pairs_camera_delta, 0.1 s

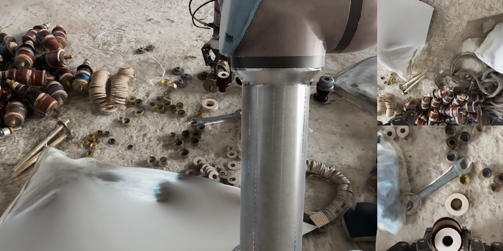R 105 -148 1062, 0 74 68, -92 -26 28, 44. L -490 -20 463, -13 34 93, -95 22 -21, 88. Camera 714, 0 -74 -68

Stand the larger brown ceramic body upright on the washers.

R: position x=-35 y=+22 z=+4 rotation rx=+0.1 ry=+0.0 rz=+0.1 grip=-40
